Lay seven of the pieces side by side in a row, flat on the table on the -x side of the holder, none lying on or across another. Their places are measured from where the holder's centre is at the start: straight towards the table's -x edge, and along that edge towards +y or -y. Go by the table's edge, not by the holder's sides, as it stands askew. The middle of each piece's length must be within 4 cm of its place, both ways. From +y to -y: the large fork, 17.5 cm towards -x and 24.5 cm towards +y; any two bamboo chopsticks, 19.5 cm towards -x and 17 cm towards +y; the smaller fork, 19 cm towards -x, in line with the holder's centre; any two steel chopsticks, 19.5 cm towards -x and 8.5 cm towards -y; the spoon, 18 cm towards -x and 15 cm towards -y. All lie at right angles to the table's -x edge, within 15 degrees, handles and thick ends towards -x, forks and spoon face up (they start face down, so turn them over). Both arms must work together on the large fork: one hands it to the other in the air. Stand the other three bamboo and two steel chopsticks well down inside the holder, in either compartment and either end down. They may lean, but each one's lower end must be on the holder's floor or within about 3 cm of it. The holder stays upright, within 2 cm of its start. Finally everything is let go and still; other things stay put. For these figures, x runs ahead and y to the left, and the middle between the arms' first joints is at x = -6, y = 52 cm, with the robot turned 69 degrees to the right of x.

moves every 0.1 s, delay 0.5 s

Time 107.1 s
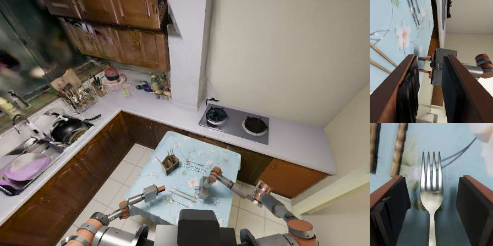C546 R529820363476597504514500599037e616757328 L462790361587521545519402510017e343759276

R500503499
R500503500
R500501500500499500463
R500500500500499500463
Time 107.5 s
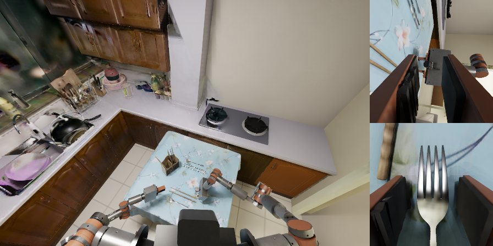C546 R529825363476597503514500599037e616758327 L462790361587521545519402510017e343759276

R500500500500500500476
R500500500500500500476
R500500500500500500476
hold
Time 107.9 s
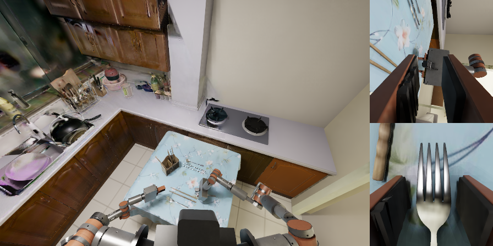C546 R529826363476597503514500599031e616759326 L462790361587521545519402510017e343759276

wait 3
R500491500
R500482500
R501472503499507500490
R503465505499513500490
R505474510498526500490
R507487512496537499490
R509493512495540499490
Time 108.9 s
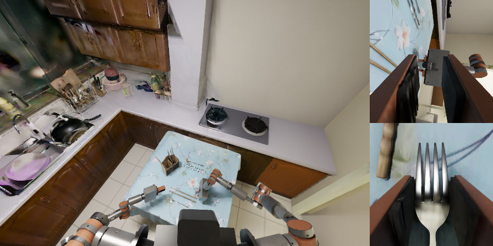C546 R529825362477597503513500599025e616758326 L462790361587521545519402510017e343759276

R509494512495541499490
R509494512496542499490e482510486
R508494512496542500490e479509485
R507494511495542500490
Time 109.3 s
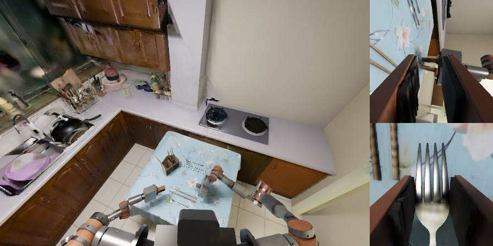C546 R531813365478597507543503590025e615757328 L462790361587521545519402510017e343759276

R508494512495541499490
R508493511495541499490
R509494512495542500490
R508494512495542500490
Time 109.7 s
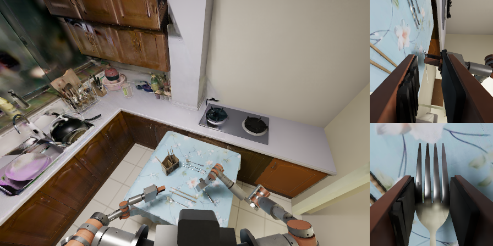C546 R536811370486598512588507547025e609760324 L462790361587521545519402510017e343759276

R508494511495541499490
R506494510496536499490
R506495509497532500490
R505495508497527500490
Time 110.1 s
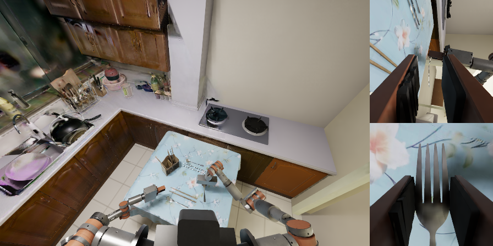C546 R540808375495599511599507484025e600761321 L462790361587521545519402510017e343759276

R504496506497522500490
R502497505498516500490
R502498504499512500490
R501499502499506500490 L510501500500500500516
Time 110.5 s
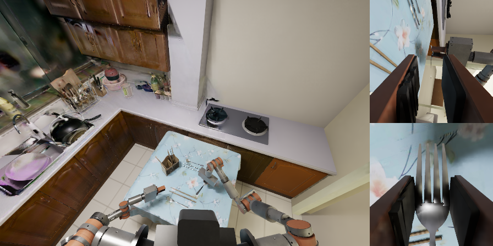C546 R544807379501600506573503432025e591759321 L462790361587521545519402510017e343759276

L519502499500500500516
Re507499506 L532502499
Re509499506 L542503499
L553504499
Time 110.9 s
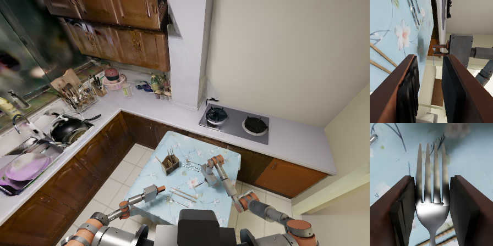C546 R546805382502600502550500413025e587757321 L462790361587521545519402510017e344760276

L560505499
L560504501
L556503503
L546503507
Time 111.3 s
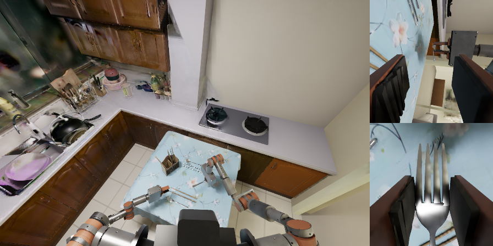C546 R546805382502600501546500411025e587757322 L472792361587522545519402511033e349764279

Re507499505 L538504510
Re507499505 L527504511
L519502510
L509501506
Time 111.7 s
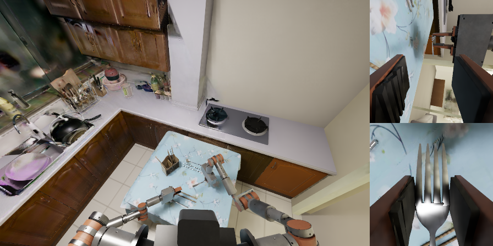C546 R546805382502600501547500411025e588757323 L495795360587522545519402511033e365773286

L503500501
hold
hold
hold
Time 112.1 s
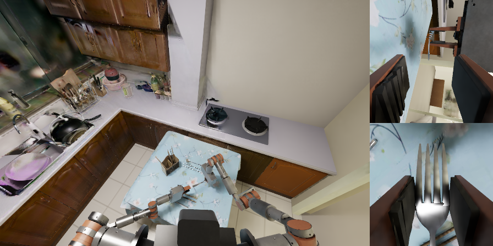C546 R546805382502600501546500411025e590756324 L509797363587521545518402511033e378777291

hold
hold
L509502505
L517505510
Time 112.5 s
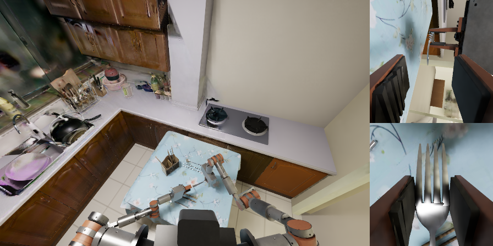C546 R546805382502600501547500411025e590756324 L511797364587521545519402510033e381777292

L521505513
L523505513
L519503511
L514502508
L507502504500500500468
L502500502500500500468
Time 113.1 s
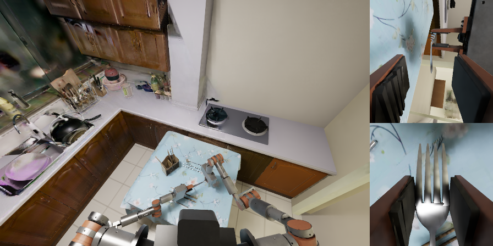C546 R546805382502600501547500411025e590756324 L515799366587522545519402510033e385778294

L500500501500500500487
hold
hold
hold
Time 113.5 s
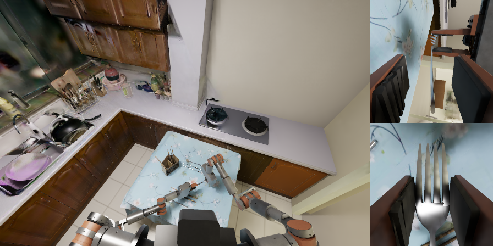C546 R546805382502600501547500411025e590756324 L522800370587522545519402510023e393779296

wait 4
R500500500500500500532
R500499500500500500532
R500500500500500500521
hold
hold
hold
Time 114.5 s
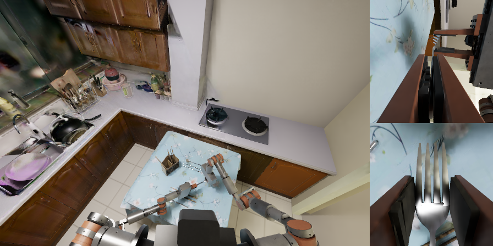C546 R546805382502600501546500411030e590756324 L523801370587522545520402510002e393779296

R497499498501500499500 L500500499520504511499
R494499497 L500500500539509522499
R491498495501500498500 L500500501543511524499
R490498494502500497500 L500500500543511525499
R486497492502500496500 L499500500543510525499
R485497491502500496500 L500500500544511524499e500500500
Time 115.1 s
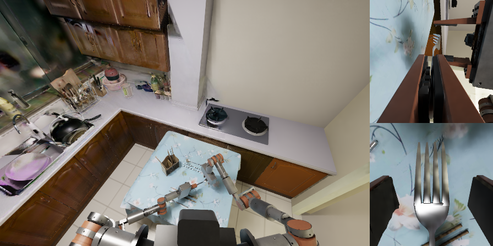C546 R546805382503600501546500411056e590756324 L523801370587522545523403504002e393779296

R483496491502500496500e492493503 L500500501543510524499e502501497
R483497491502500496500e493492504 L500500501542510524499
R486496494503499497500 L501500498543511525499
R488497494502499497500 L499500500544510524499e501500499
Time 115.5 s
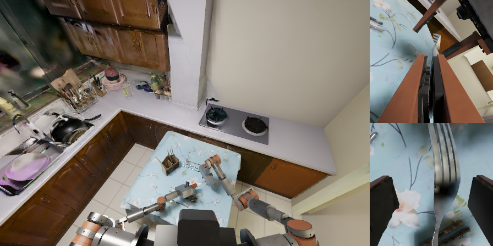C546 R542804380506600503546500411056e587755323 L523800370587521545547434442002e393778298

R491498495 L500500500544511524499e499499503
R492498496501500498500 L500500501547511526499
R495501497501500499474e502496506 L500500500549512528499e485490530
R497503498500500500474e506497507 L499500501545511526499e486491528
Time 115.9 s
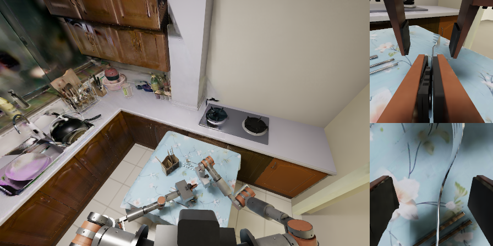C546 R535803376512599506546500411056e582753324 L523800370587521545545504411002e392778299

R501503501500500500491 L500500500543511524499e489492523
R500503501 L500500501544510524499e492494518
R500502500500500500468 L500500499525506513499
R500500500500500500468 L500500500506502503499
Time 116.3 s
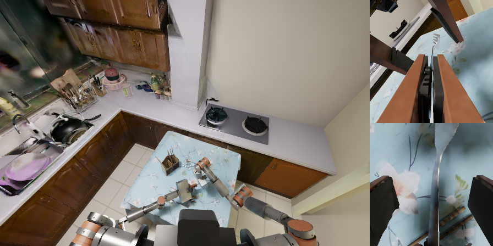C546 R532802374515599508546500411048e579751323 L523800370587521545518572433002e393778299

R500500500500500500489 Le504503492
R500500500500500500490 Le506504489
R500500500500500500491 L499500502
R500500500500500500491
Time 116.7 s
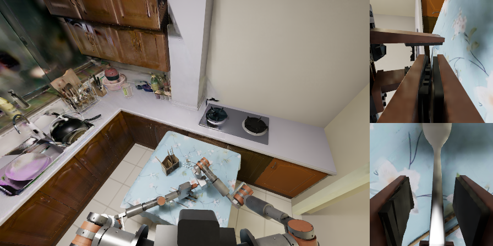C546 R531803374515599508546500411022e581751325 L523800370587520546483598488002e390776305

Le503502494
Le503502494
Le503502494
Le502502495
